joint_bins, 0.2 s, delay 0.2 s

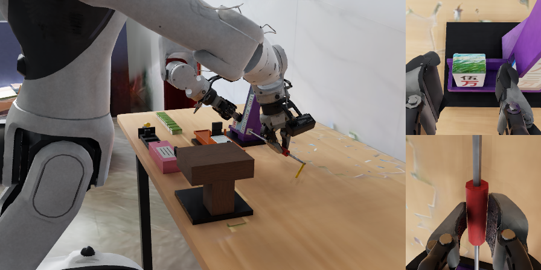R joints -21 -70 5 -70 127 32 -67, 499 -100 49, 25 -6 -97, -97 -3 -25, 18. L joints -12 -82 68 -98 -86 21 55, 484 172 76, 80 3 -60, 4 -100 0, 49. Camera -75 -1043 442, 33 89 -31, 94 -34 0

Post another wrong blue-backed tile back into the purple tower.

128 128 128 128 128 128 128 10 128 128 128 128 128 128 128 107
